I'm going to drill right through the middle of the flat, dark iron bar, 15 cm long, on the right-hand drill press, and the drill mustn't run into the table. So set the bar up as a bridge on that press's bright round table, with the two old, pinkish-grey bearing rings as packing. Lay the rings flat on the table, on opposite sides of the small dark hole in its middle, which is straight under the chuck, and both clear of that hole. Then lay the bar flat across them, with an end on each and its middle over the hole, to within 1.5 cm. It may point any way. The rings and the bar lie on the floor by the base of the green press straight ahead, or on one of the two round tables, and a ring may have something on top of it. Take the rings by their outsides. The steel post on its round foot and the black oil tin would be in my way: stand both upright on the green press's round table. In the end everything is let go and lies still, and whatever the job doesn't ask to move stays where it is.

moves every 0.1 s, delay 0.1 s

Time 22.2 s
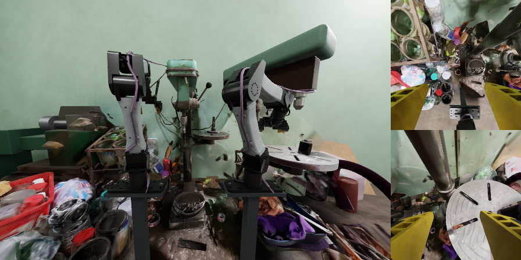C506 R608519415527562574594500466080 L431493424498589546600501503094

R517517479500500501500
R518515481500500501500
R520513482500499501500
R521511482501499500500
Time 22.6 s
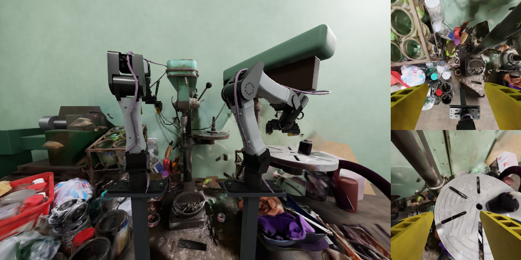C506 R616522407530562572592501461080 L431493424498589546600501503094

R523507483501499499500
R525501485502499498500
R528497487502499497500
R530497488501499497500
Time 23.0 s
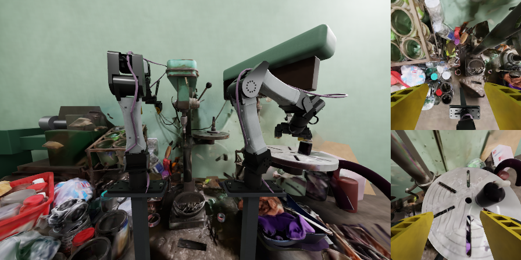C506 R624526400532563570590503456080 L431493424498589546600501503094

R530499489501499497500
R530500490501499498500
R520500494501498498500
R519500497501498498500
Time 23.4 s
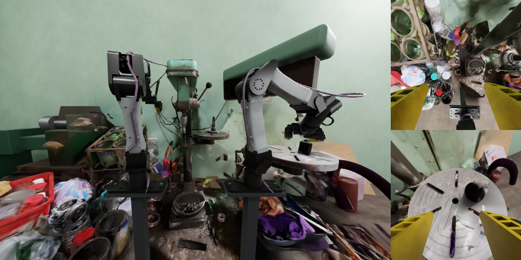C506 R634526395535564569588503453080 L431493424498589546600501503094

R517500499501498498500
R520501499
R516502499
R513503501501498498500
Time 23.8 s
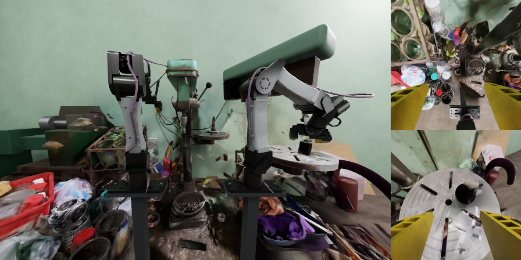C506 R639527394535564568588503452080 L431493424498589546600501503094

R510503503501498498500
R510503505501498498500
R511504505501498498500
R511504505
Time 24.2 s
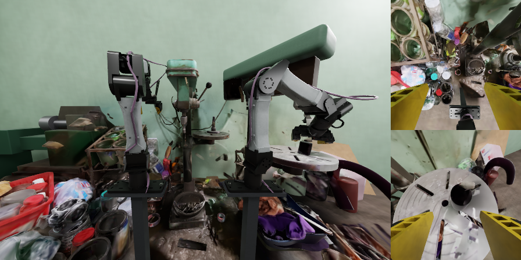C506 R642529394535564568588502452080 L431493424498589546600501503094

R511504505
R509503504
R506501504
R504500504
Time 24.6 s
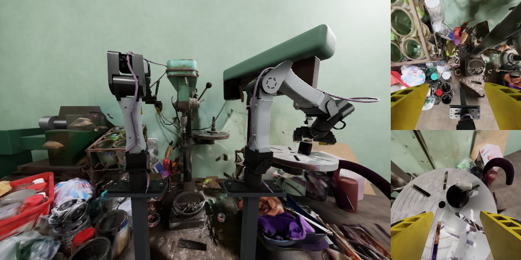C506 R644530394536564568588502452080 L431493424498589546600501503094

R503500504
R503500503
R502500503
R502500503
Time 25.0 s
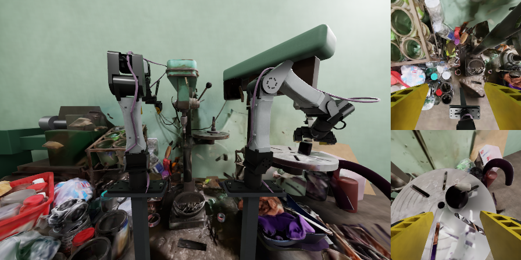C506 R645530395536563568588501452080 L431493424498589546600501503094

R501500503
R500500503
R499500502
hold
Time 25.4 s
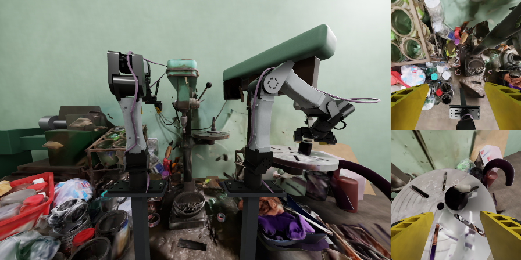C506 R645530395536563569588501453080 L431493424498589546600501503094

hold
hold
hold
R501504503
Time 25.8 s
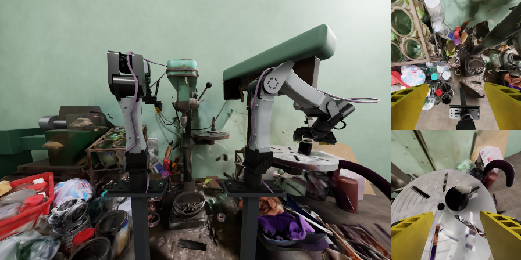C506 R645530395536563569588501453080 L431493424498589546600501503094

R503508506
R506516512
R508520514
R507521512
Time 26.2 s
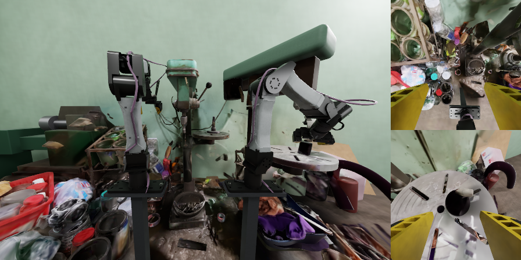C506 R646531399535562570589501455080 L431493424498589546600501503094

R506520508499503501500
R505519505499504501500
R505518503498504501500
R504517502498504502500
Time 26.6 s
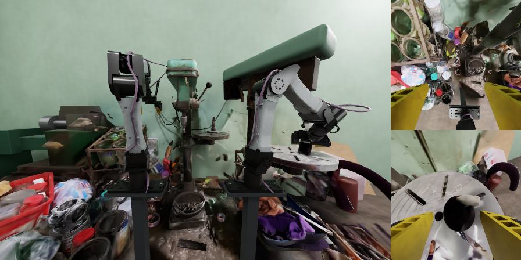C506 R648535403535561571590501456080 L431493424498589546600501503094

R503514500498504502500
R502514499498503502500
R502515500498503502500
R501517501498503502500
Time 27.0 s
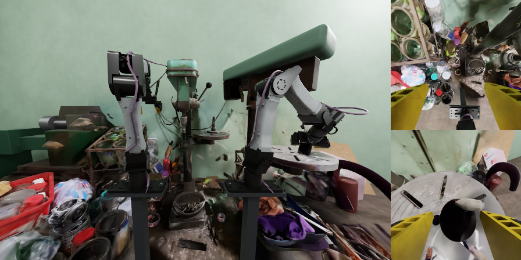C506 R650537404535561571590500456080 L431493424498589546600501503094

R501516501498503502500
R500513498498503502500
R499511497498503502500
R499510495498503503500
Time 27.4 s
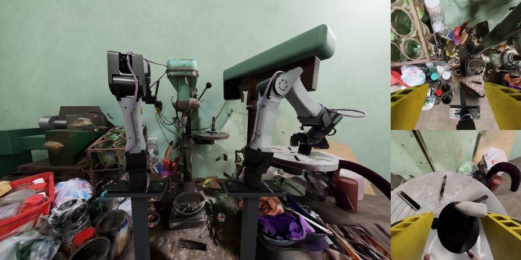C506 R650538406535560572590500456080 L431493424498589546600501503094

R498511495498503503500
R498511495497503503500
R498510496498503503500
R499507497498502502500
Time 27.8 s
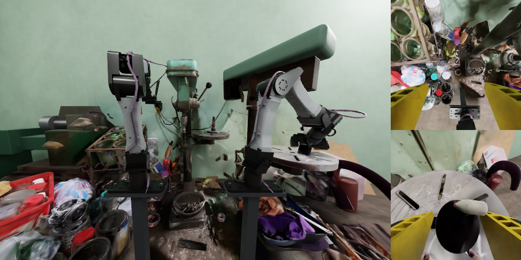C506 R650540405536561570589501454080 L431493424498589546600501503094

R499504498
hold
hold
hold
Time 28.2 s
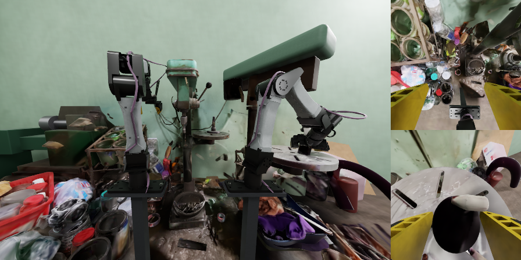C506 R650541405536563569588501453080 L431493424498589546600501503094

hold
R499500500500500500460
R499500500500500500460
R499499501500500500467
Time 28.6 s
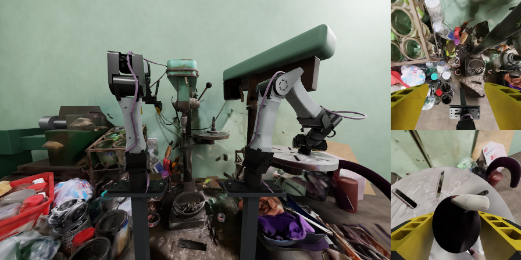C506 R650541405536563569588501453057 L431493424498589546600501503094

R499499501500500500478
R499499500500500500478
R499499500500500500478
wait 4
R500495501
R500491501501500499490
R501485501
R501479502
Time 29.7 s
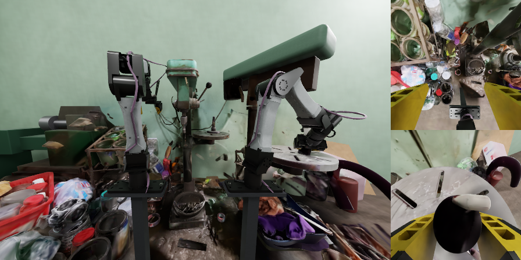C506 R650541405536563569588502453052 L431493424498589546600501503094

R494473504502499498490
R489467505502498497490
R482465508503497496490
R476468509503497496490
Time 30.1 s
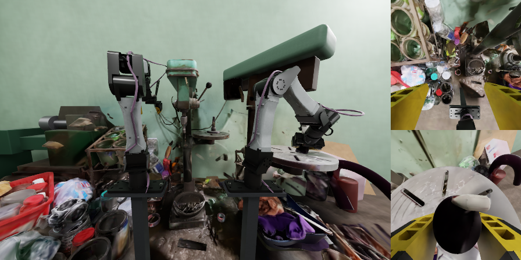C506 R646538405534564569588503454051 L431493424498589546600501503094

R471476509502497497490
R468483509502497498490
R469484509501497498490
R471483510502497498490
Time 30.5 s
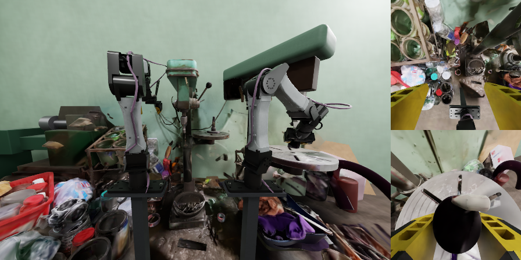C506 R636533408532563571590503457051 L431493424498589546600501503094

R473480511502497497490
R473480512502497497490
R474480513502497497490
R474480514502497498490
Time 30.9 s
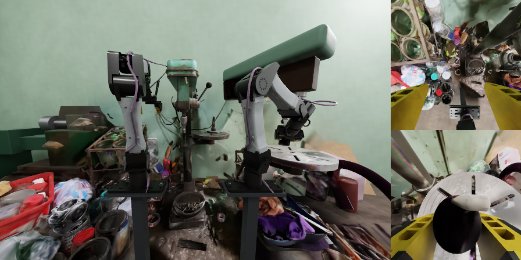C506 R625530412529563572592502462051 L431493424498589546600501503094

R475479515502497498490
R476479515502497498490
R476478516502497498490
R477479516502497498490
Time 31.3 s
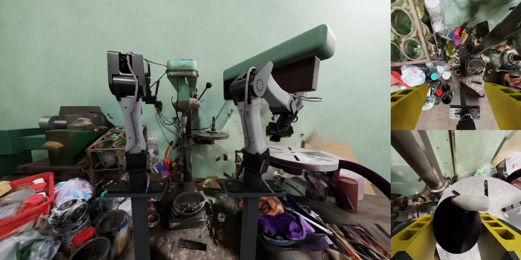C506 R615525417525563574594502467051 L431493424498589546600501503094

R477479516502497499490
R477478516502497498490
R477477516502497498490
R477474517503497497490
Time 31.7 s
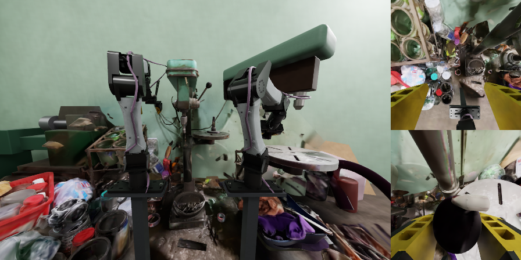C506 R605523422519564574596503473051 L431493424498589546600501503094

R478473517504497497490
R479471517505497496490
R479470517505498496490
R478469518506498495490
